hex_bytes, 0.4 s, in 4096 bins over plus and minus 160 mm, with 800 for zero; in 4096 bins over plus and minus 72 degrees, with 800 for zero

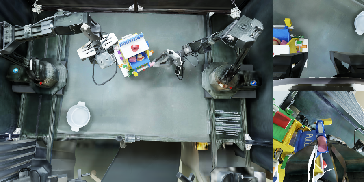R 93 901 308, -90 -1 -43, 28 -77 -57, 14. L -128 767 282, 13 97 -23, -89 0 -46, 43. Camera 1064, 1 98 19, 100 -1 0

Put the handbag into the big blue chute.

70883A8008037FD9F4FFF7FF800805800800800555
